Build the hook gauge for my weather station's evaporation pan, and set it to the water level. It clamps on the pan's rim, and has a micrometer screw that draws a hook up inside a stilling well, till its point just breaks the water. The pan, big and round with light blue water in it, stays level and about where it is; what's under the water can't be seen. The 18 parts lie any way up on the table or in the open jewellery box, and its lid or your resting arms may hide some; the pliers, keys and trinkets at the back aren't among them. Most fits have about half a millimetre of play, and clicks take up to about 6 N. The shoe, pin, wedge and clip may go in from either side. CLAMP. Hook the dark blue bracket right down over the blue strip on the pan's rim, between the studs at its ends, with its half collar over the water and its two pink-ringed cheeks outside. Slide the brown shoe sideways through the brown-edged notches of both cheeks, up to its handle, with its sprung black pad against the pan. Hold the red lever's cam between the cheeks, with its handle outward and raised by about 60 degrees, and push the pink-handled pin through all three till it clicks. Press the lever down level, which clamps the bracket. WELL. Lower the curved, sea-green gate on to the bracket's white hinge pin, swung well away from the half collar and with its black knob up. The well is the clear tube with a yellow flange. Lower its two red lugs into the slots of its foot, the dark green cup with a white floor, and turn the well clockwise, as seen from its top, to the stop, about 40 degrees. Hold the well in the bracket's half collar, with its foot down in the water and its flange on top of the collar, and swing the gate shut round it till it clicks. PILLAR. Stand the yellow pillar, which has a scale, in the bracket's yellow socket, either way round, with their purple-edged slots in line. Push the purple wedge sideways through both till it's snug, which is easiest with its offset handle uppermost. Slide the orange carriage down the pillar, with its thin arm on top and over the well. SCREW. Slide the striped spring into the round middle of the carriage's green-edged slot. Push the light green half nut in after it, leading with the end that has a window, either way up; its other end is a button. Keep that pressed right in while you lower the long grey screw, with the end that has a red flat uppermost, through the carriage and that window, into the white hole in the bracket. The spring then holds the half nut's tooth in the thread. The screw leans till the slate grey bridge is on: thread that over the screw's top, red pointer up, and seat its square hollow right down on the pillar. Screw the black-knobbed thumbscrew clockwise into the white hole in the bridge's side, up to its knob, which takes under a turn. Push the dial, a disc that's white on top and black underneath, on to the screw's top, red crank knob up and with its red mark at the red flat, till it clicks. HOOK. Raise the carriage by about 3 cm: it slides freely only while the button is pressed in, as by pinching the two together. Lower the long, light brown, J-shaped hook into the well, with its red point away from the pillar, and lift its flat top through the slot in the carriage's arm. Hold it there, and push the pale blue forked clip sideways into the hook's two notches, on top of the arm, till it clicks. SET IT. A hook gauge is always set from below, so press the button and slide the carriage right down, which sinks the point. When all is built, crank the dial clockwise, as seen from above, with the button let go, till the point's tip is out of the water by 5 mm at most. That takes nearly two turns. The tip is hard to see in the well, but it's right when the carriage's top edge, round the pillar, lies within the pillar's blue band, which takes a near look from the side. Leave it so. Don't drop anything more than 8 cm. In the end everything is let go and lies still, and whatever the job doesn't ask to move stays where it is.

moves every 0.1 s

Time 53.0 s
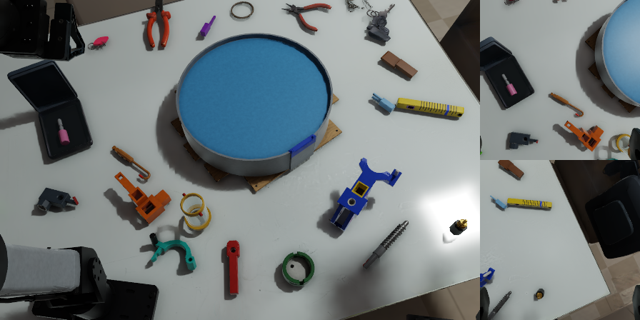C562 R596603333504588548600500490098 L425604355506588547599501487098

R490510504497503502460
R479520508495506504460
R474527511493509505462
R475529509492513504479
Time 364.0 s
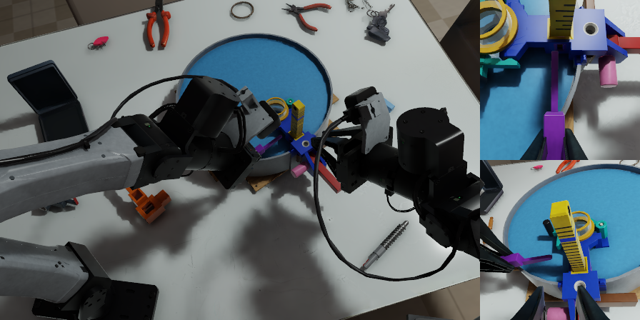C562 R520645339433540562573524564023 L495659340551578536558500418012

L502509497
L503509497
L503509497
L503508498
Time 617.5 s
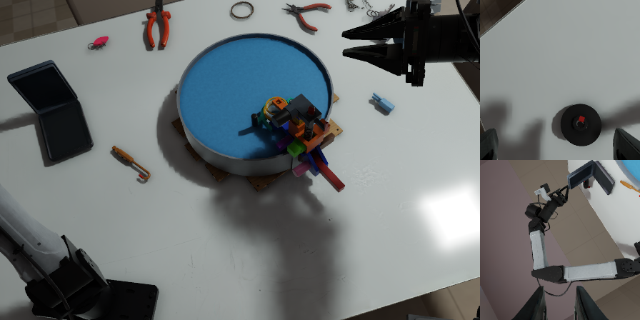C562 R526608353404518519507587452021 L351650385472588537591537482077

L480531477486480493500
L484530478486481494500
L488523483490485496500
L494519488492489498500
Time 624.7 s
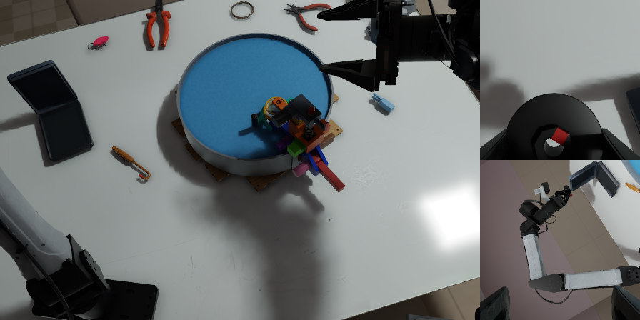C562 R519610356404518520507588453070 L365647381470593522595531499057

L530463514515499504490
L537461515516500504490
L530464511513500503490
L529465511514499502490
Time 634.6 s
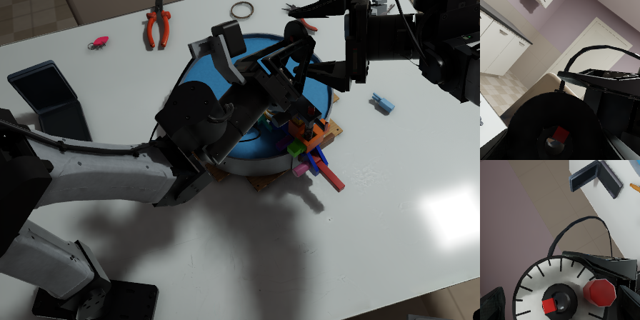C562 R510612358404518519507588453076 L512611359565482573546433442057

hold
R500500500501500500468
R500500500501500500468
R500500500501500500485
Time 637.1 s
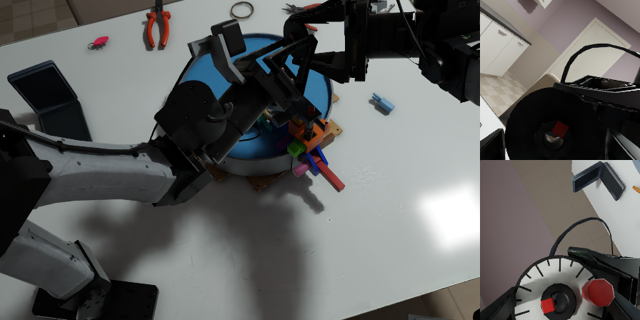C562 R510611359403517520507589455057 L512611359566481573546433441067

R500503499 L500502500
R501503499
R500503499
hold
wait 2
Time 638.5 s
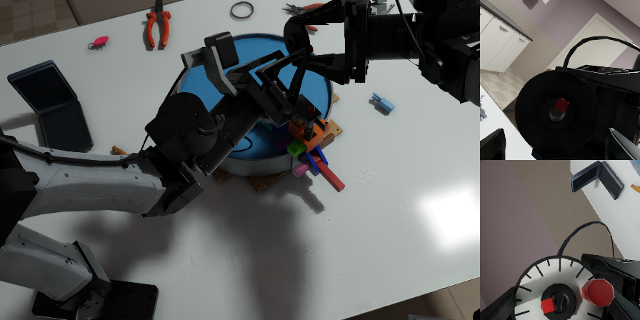C562 R510612358404518519507588454057 L509613355567483572547434441066

L490499492
L490499492
L490499493
L493498495
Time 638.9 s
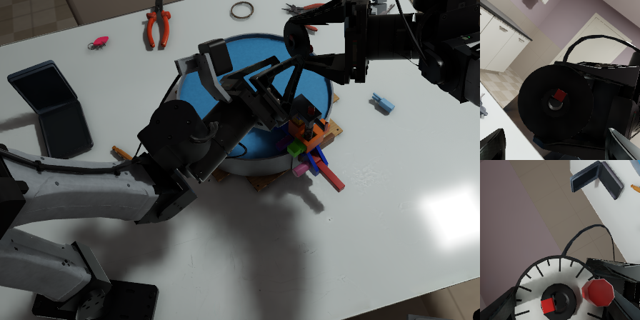C562 R510612358404518519507588454057 L507614353567483572547434441066

L494498497
L496498498
L496498498
L496498498
L496498498
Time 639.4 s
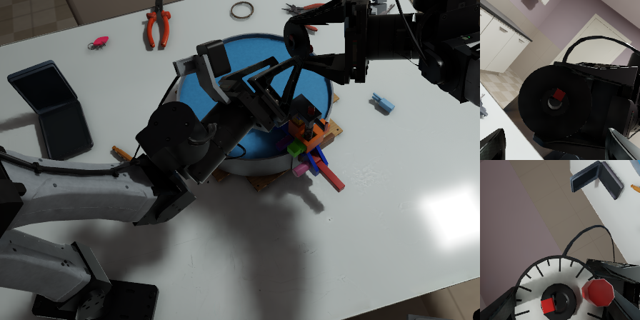C562 R510612358404518519507588454057 L507613353567483573546434441066

L496499499
L498499499
hold
hold
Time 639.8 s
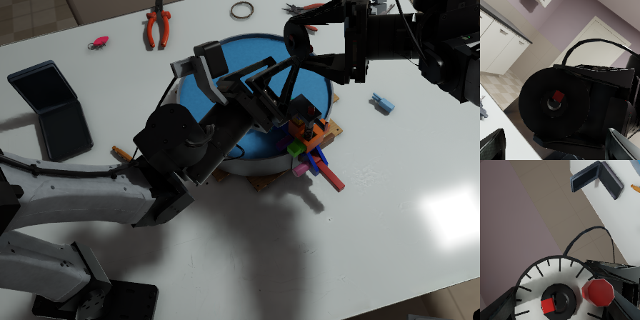C562 R510612358404518519507588454057 L506613353566482573547434441066

hold
hold
R499501500507500497490 L495504502498506501500
R498502500514500493490 L489508504497513502500
R498502500521500490490 L486512502495519503500
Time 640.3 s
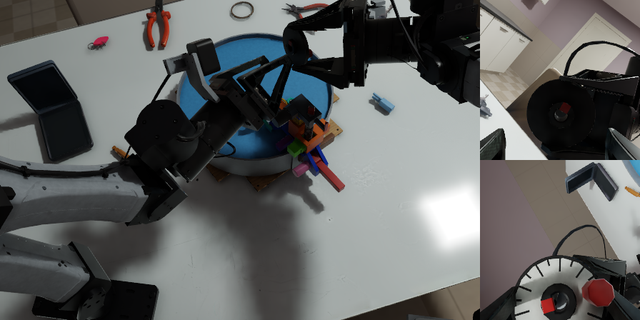C562 R509614357404521519511589456057 L502614354568484571546434441066

R498499502526501488490 L489515496493524504500
R499494503530501487490 L493518486491528503500
R500491503531500487490 L493518481490529503500
R501486503533499486490 L492520477487529503500
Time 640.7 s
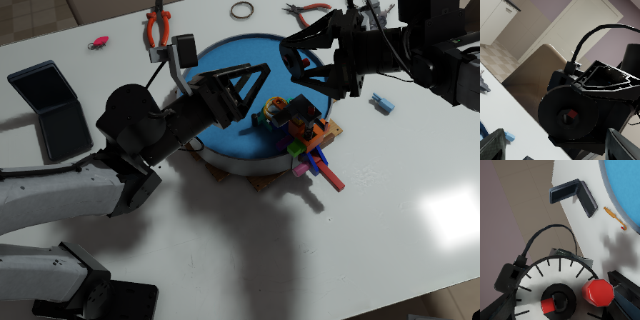C562 R508620357407531521525593472057 L497620354581492558537431438066

R501482502534499486490 L490519475486529502500
R501477502535498486490 L490517473486529501500
R502474503535497486490 L490518471485528501500
R503474503534496486490 L496521473484527502500
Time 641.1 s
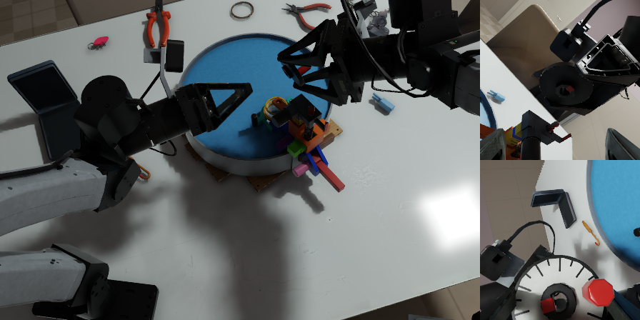C562 R508623355412540524540591493057 L492625349592500539525423441066

R504475503534496486490 L501522476484526502500
R504475502534495485490 L504517483487519501500
R504475502533494485490 L503510490491512500500
R504475502533493485490 L501501495495507500500
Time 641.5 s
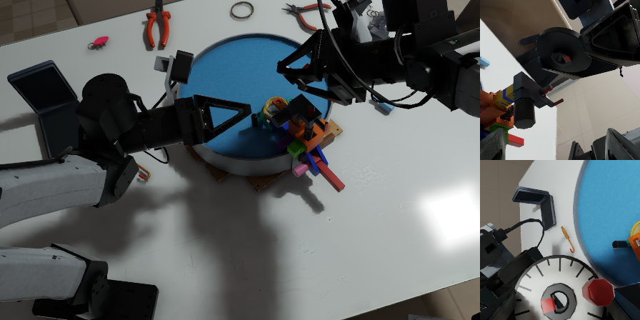C562 R509624354416548527552584513057 L493630344597504524517418445066

R505475502532493485490 L500500499496504500500
R506475501531492484490 L499499502497503500500
R506474501531492484490 L499498503
R506473502531491484490 L500498503
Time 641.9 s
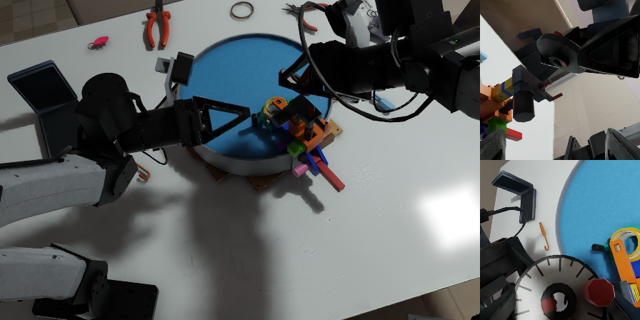C562 R510626352423557530564567537057 L493631343598505520516417447066

R506474501530491484490 L501497503
R507474501529490484490 L500497503
R507475501529490484490 L500498503
R508474501528489484490
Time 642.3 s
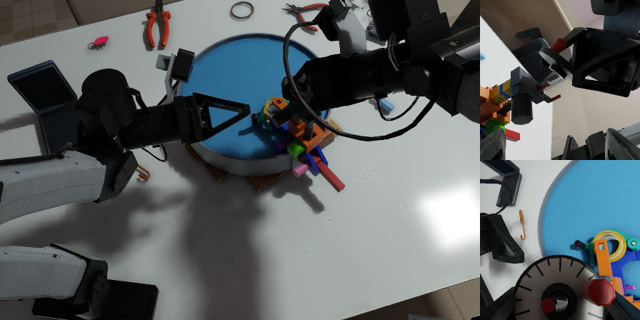C562 R512627350430564532569547555057 L493630343598505520515416447066

R508474500527488484490
R509474500527488484490
R509474501527487484490
R509475500526487484490
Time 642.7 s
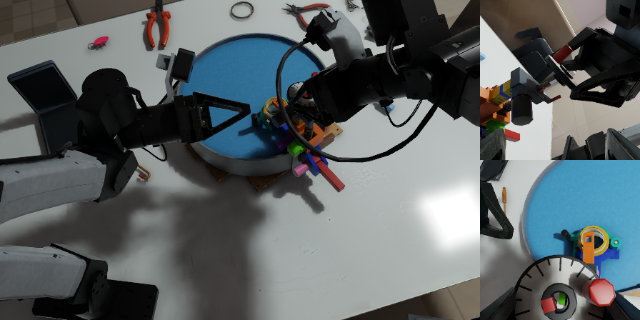C562 R514628347438571533566525571057 L493630343598505520515416447066

R509475500525487484490
R507480502521490488490
R505482504517494493490
R504486504513496496490
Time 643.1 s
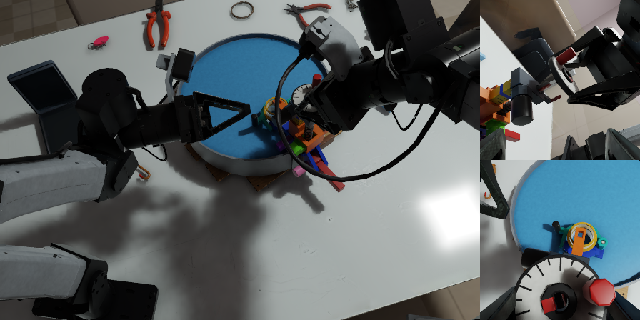C562 R515629347443574536560507580057 L493630343598505520515416447066

R503489503511498498490
R503493501508499499490
R503494501507500500490
R502493501506500501490
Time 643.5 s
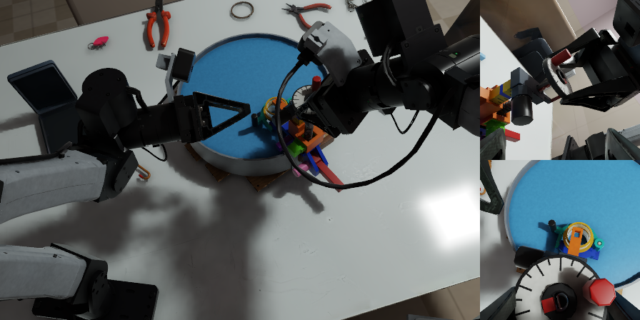C562 R515631347444574537558503581057 L493630343598505520515416447066

R502493500506500501490
R502490501506500501490
R502488501506500501490
R502486501505501501490
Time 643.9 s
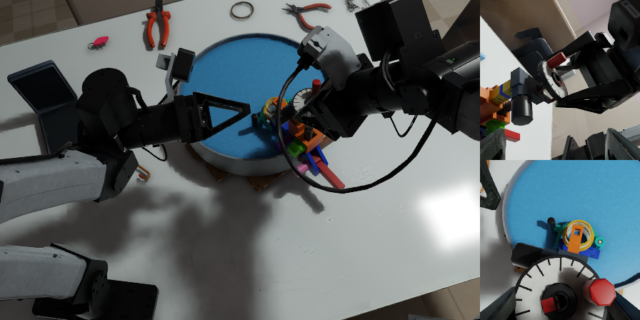C562 R516632347444574538558503581057 L493630343598505520515416447066

R502486501505501501490
R502486501505501501490
R502486501505501501490
R501487501505500501490
R500492501503500501490
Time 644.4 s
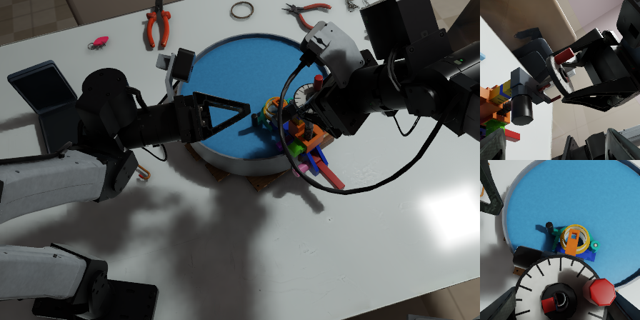C562 R516630347443572541559500581057 L493630343598505520515416447066

R500497501
hold
hold
R500502500
R499505500
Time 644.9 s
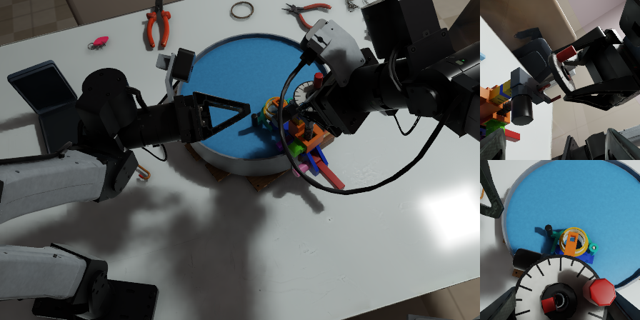C562 R516629347443571542559500581057 L493630343598505520515416447066

R500508499499499499490
R500509498
R500509498
R500509498
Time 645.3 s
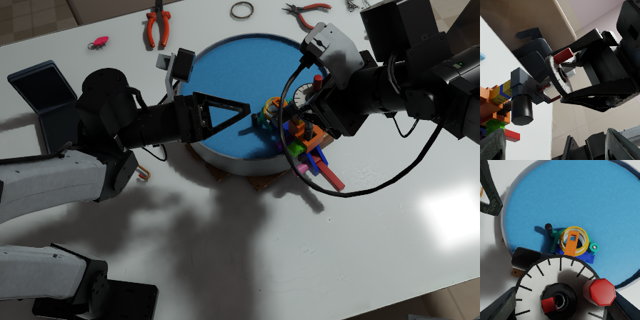C562 R516630347443571541558499581057 L493630343598505520515416447066

R500507499
R500505499
R500504499
R500505499
R500505499
R500504500
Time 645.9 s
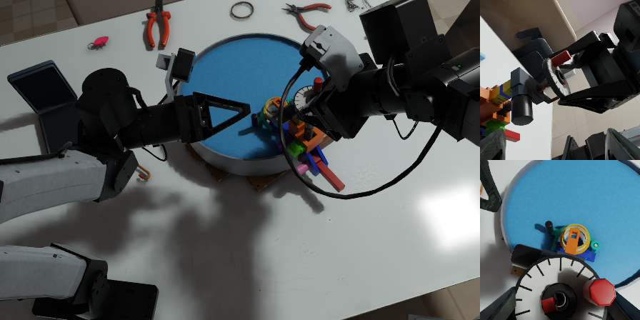C562 R516631347443572541558499581057 L493630343598505520515416447066

R500503500
R500502500
R500502500
R499502500
R499502500
R500502500
R500502500
R499502500
R499502500
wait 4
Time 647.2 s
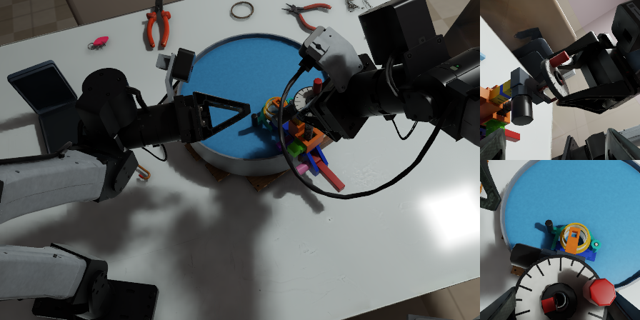C562 R516632347443572541558500582057 L493630343598505520515416447066

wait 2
R500500500
R500501500
R500502500
R500504500
R500505500
R500506499
R500505499
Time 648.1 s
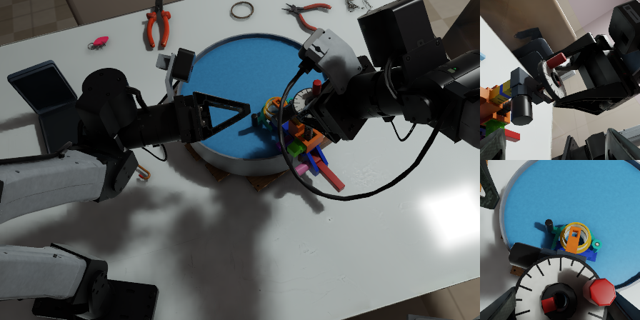C562 R516633347443572540558500582057 L493630343598505520515416447066

R501503499
hold
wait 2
R500503500499500499490
R500505500
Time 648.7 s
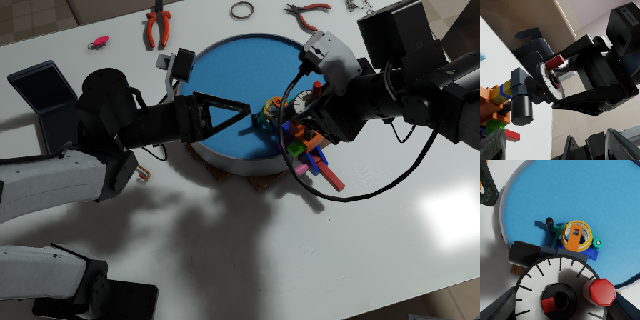C562 R516634347443572540558500582057 L493630343598505520515416447066

R500507500
R500508500
R501510499
R502512499498501498490
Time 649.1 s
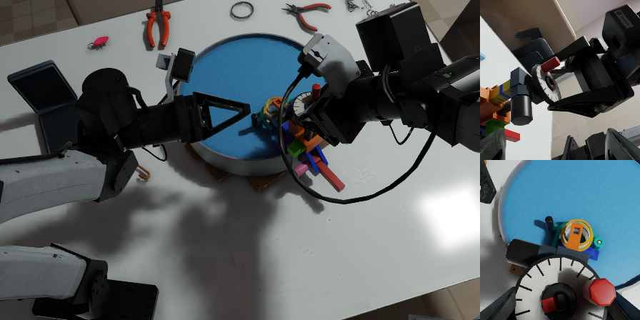C562 R516635347443572540558500582057 L493630343598505520515416447066

R502509499
R502507500
R502505500
R502505500
R502505500
R502505500
R502505500
R502505500
R502505500
R501505499
R501505499
R501505499
R501505499
R501504499
R501504499
R501504499
R501503500
R500501500500500500490
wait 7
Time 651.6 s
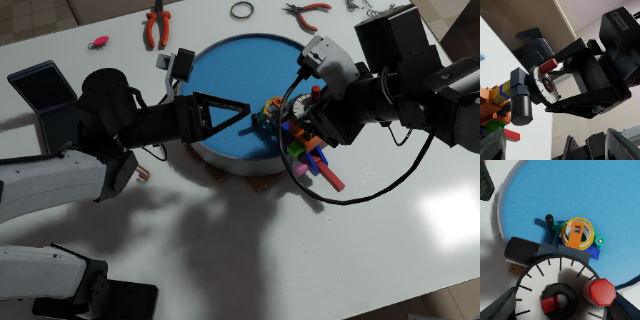C562 R516636347444572540558500582057 L493630343598505520515416447066

R501501499499500500514
R501501499499500500509
R500499500500500500505
R497484504504500503500
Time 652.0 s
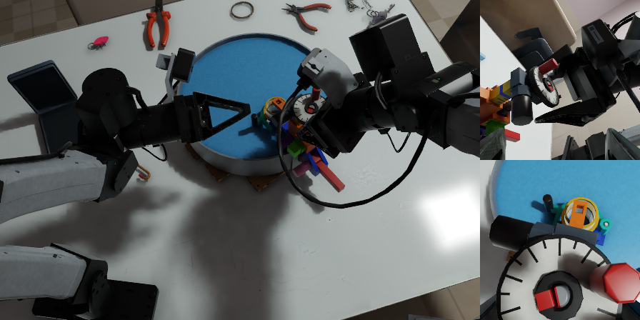C562 R517642346447577536558502581066 L493630343598505520515416447066

R496479504505499504500
R496479504505499504500
R496480504505499504500
R496480504505499504500
R497483503504499503500
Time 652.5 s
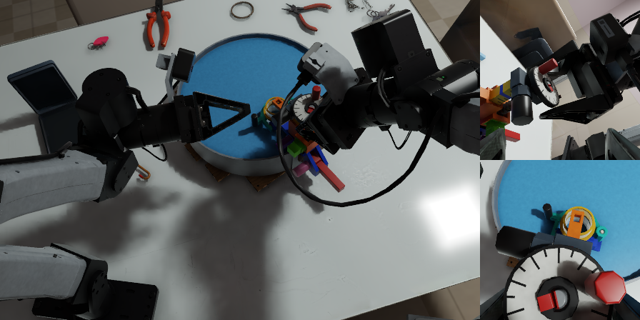C562 R517639346446575538558501581066 L493630343598505520515416447066

R498490501
R499498500
hold
hold
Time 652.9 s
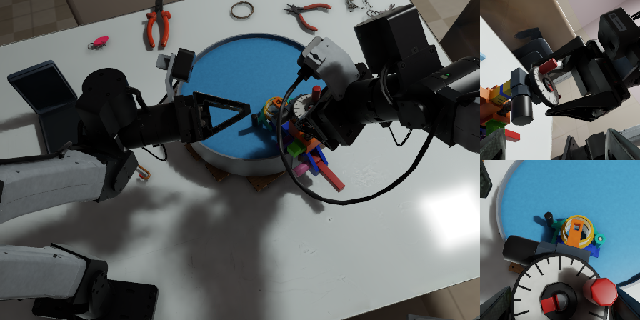C562 R516636347444573540558500582066 L493630343598505520515416447066

hold
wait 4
R510490494500501500532
R519479488500501500532
R519470488506501503515
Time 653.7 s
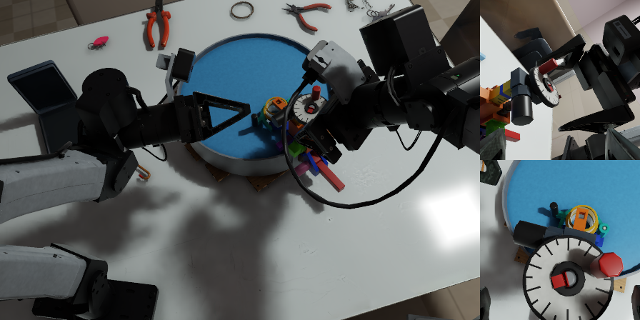C562 R518634343445574538558501582097 L493630343598505520515416447066

R516464496514503507500
R509475503517504508500
R505493504514505508500
R504506506512507507500
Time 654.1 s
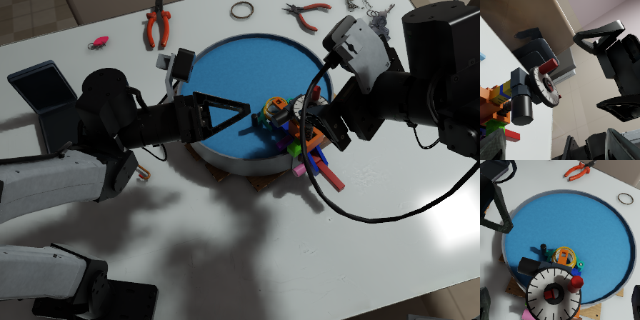C562 R519620345436553555560489579097 L493630343598505520515416447066

R504509506510508508500
R504507505511509509500
R503506504511509510500
R503509500509508511500
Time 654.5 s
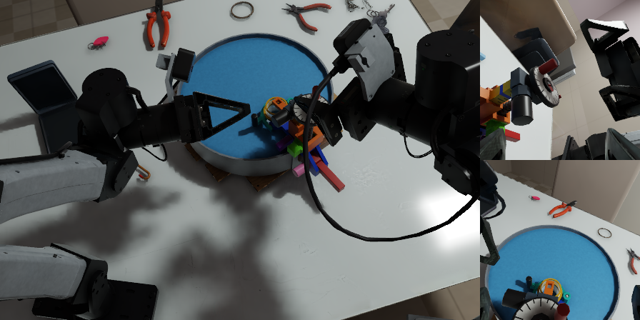C562 R518616348433531568566482573097 L493630343598505520515416447066

R504512498508508511500
R506514495508508513500
R506517493507508514500
R509527489504508515500
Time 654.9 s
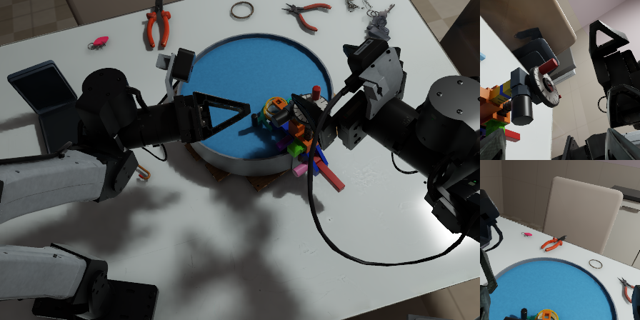C562 R518613345433504574572482567097 L493630343598505520515416447066

R511535486502508516500
R511553489495507510500
R509568494487507504500
R508568495486506502500
